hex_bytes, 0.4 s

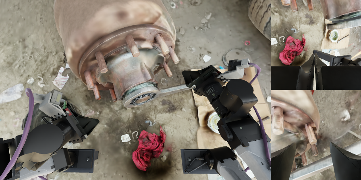R 173 514 243, -22 30 93, 72 70 -5, 63. L -167 464 67, 38 64 67, 81 -58 10, 0. Camera 1060, -7 94 34, 100 7 0

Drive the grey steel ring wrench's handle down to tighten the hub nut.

81EA588D85508844B0486563A67A5F6988E4611FFF
